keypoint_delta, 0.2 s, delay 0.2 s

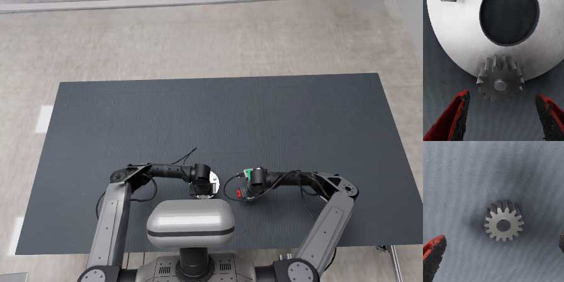R 159 1140 238, -1 100 1, 98 0 19, 92. L -46 1151 240, 1 100 -9, 100 -1 1, 55. Camera 1205, -1 92 40, 100 1 0

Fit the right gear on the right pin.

R502523500521500502480500495 L487494488506498527516504537
